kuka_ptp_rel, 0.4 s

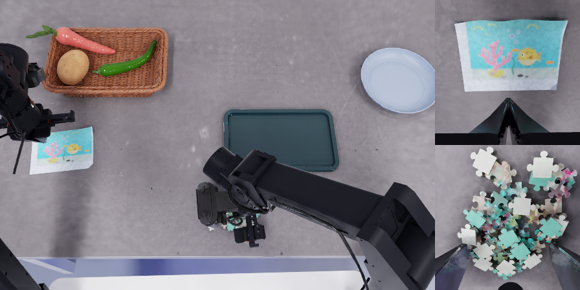R joints 47 103 64 -50 1 -48, 211 -78 14, 0 0 -100, 100 9 0, 72. L joints 8 109 93 -73 0 1, 356 344 100, -2 0 -100, 9 -100 0, 0. Camera -4 -3 848, 41 -2 -91, -3 -100 1

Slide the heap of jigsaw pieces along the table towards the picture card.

R: PTP_REL {A1 1.46, A2 1.72, A3 2.23, A4 -0.54, A5 0.02, A6 1.45}
R: GRIP(68.7)
